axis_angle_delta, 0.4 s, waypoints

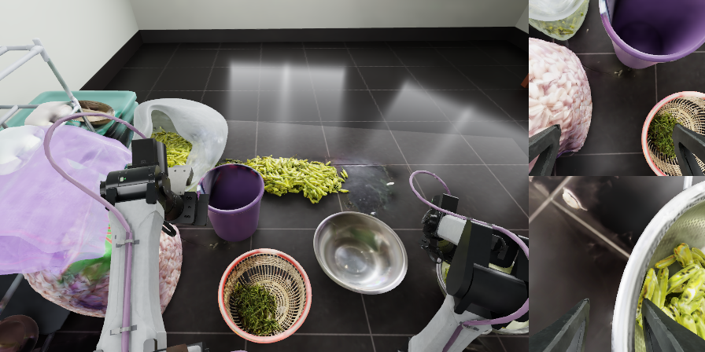R 324 -459 62, 13 -55 -83, -80 -55 24, 43. L 278 270 306, 47 -2 -88, -1 -100 2, 90. Camera -104 69 820, 70 2 -71, 2 -100 -1

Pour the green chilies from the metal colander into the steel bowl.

right position: 0.1 -0.2 -0.1; rotation: 0.67 -0.31 0.67 1.1; gripper: 4.2
